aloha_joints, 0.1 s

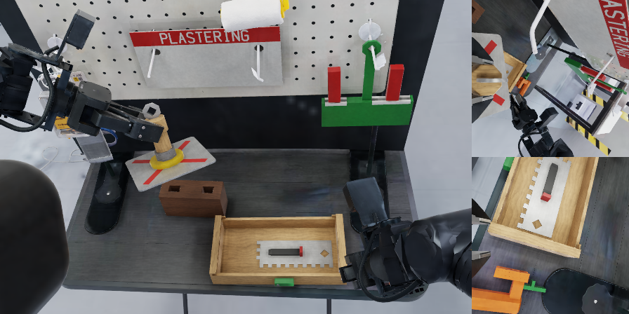R joints -30 -59 60 -96 -82 42 -17, 407 -288 73, 35 20 -92, 31 -95 -9, 29. L joints -65 40 -61 -89 71 56 -33, 508 35 351, 6 -82 -56, -84 -34 41, 32. Camera 9 -202 883, 63 14 -76, 8 -99 -12
[-1.134, 0.702, -1.060, -1.560, 1.244, 0.984, -0.579, 0.30, -0.527, -1.035, 1.049, -1.681, -1.434, 0.729, -0.295, 0.27]

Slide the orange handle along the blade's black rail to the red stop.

[-1.179, 0.664, -1.020, -1.512, 1.313, 1.052, -0.533, 0.17, -0.572, -1.010, 1.024, -1.584, -1.502, 0.802, -0.343, 0.28]
